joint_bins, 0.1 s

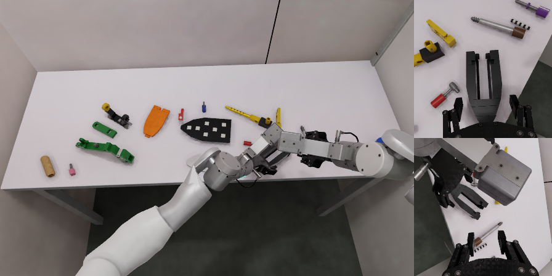R joints 107 73 -111 -114 31 36 35, 473 -252 201, 52 24 -82, 85 -16 49, 36. L joints -42 -1 54 -71 -29 52 -1, 502 -179 56, 43 -56 -71, -79 -61 0, 72. Camera 147 -7 867, 47 1 -88, 0 -100 -1

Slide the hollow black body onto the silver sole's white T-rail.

128 128 128 128 128 128 128 127 126 125 129 136 129 123 127 255
